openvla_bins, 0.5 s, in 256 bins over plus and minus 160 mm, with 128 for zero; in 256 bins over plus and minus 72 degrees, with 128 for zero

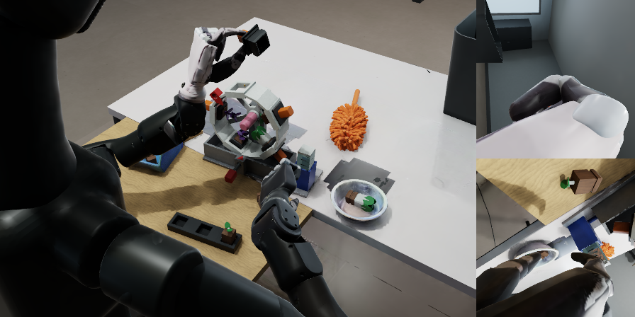R 114 72 1029, 45 24 86, -41 -80 43, 37, tips -14 86 168, -12 136 175, -20 99 121, -39 101 117, -57 106 111. L 15 -230 909, 93 -34 -15, -34 -61 -72, 18, tips 8 102 163, 7 144 175, 24 114 117, 31 107 108, 55 106 110. Camera 834, -2 -76 -65

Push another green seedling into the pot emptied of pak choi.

37 169 101 139 122 69 134 128 128 128 128 128 128 128 128 128 128 128 128 128 128 128 128 128 128 128 128 128 0 128 128 128 128 128 128 128 128 128 128 128 128 128 128 128
